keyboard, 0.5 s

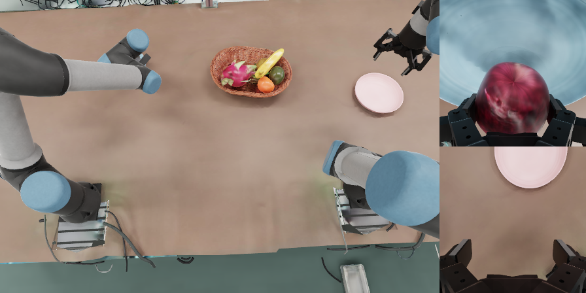R 522 672 532, 2 100 0, 76 -1 -65, 85. L -454 930 771, -56 77 32, -50 -1 -86, 66. Camera 985, -1 93 36, 100 1 0

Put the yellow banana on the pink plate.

L> d15 r21 s8 z19
